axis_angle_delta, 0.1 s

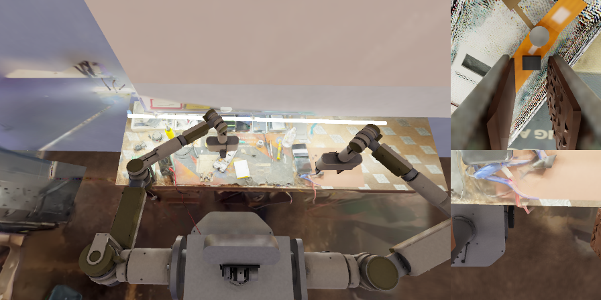R 385 -403 193, 1 -2 -100, 3 -100 2, 84. L 522 60 20, 0 1 -100, -5 100 1, 17. Camera 39 23 1314, 36 2 -93, 2 -100 -1

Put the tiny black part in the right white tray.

right position: 0.0 0.0 0.0
left position: 0.0 0.0 0.1; rotation: -0.76 0.65 -0.02 0.1; gripper: 0.4
